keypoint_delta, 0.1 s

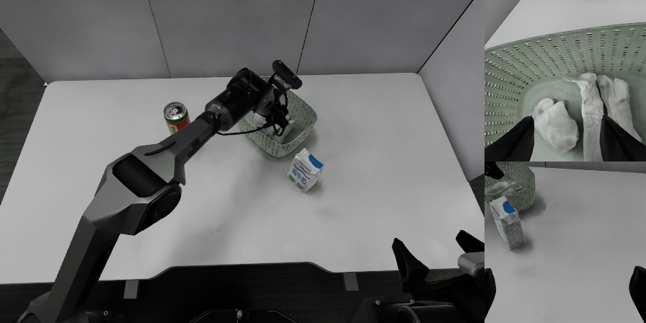R 298 455 98, -8 48 88, 99 -2 10, 99. L 76 577 467, 28 83 49, 63 23 -74, 46. Camera 678, 0 88 47, 100 0 0

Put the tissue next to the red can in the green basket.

R500500500496500500505500500 L466438474538500476474490531
